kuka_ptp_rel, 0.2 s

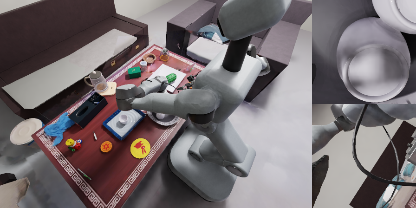R joints -97 40 12 107 82 -5 -65, 224 -67 308, 32 89 31, 55 9 -83, 88. L joints -13 -69 85 -97 30 -18 62, 336 22 41, 1 0 -100, 26 97 1, 96. Camera -49 535 1035, 36 -43 -83, -76 -65 0

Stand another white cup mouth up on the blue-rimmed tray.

R: GRIP(89.1)
L: PTP_REL {A1 0.42, A2 -0.27, A3 0.16, A4 0.65, A5 0.32, A6 -0.02, A7 -0.35}
L: GRIP(97.0)
